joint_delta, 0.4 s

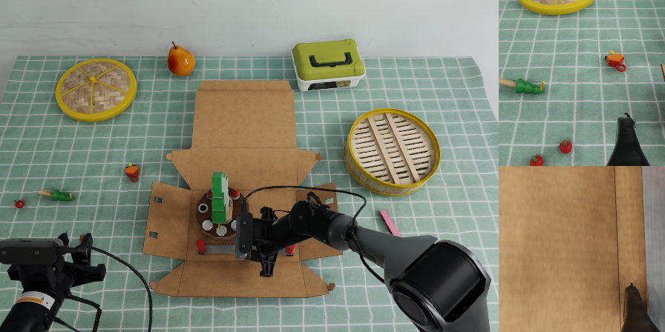R joints 37 106 -53 49 31 -91, 239 -4 17, 1 50 -86, 100 -2 -1, 32. L joints 2 24 -25 -3 35 4, 201 297 204, 86 -1 -52, -1 -100 -1, 35. Camera 0 -3 851, 47 0 -88, 0 -100 0

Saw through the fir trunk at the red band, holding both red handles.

R462424499432574555499 L500500500500500500501
